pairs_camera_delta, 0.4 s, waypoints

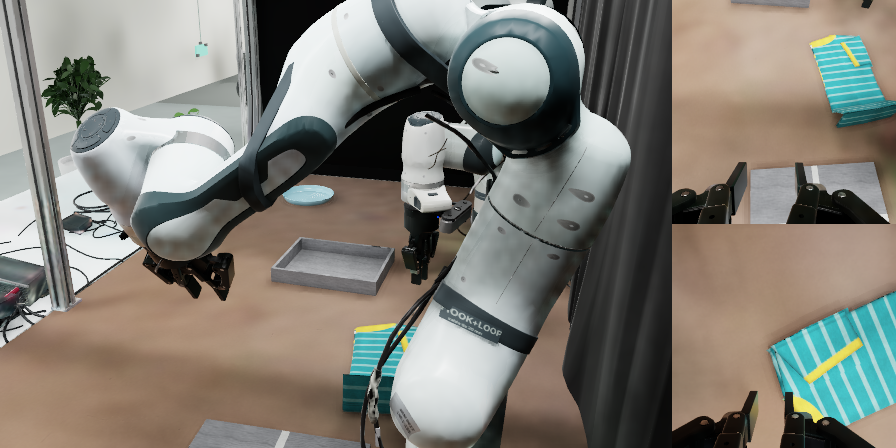R 184 115 1412, 2 94 35, -53 30 -79, 25. L -197 103 998, 22 60 77, 95 3 -30, 43. Camera 758, 0 -93 -36

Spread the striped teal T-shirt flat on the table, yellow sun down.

R: position x=-7 y=+28 z=+8 rotation rx=+0.8 ry=-10.0 rz=-3.0 grip=+1 | L: position x=+0 y=+0 z=-1 rotation rx=-0.1 ry=-0.6 rz=-0.3 grip=+1
